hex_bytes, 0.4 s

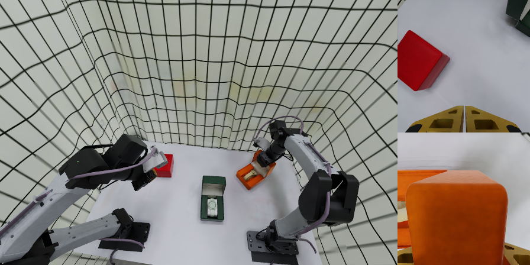R 345 665 411, 0 99 16, 85 -9 52, 40. L -157 536 271, 36 85 37, 55 12 -82, 0. Camera 793, 2 75 66, 100 -2 0

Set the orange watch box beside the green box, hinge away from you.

78D6DC76685782261CA20800800800800800800FFF
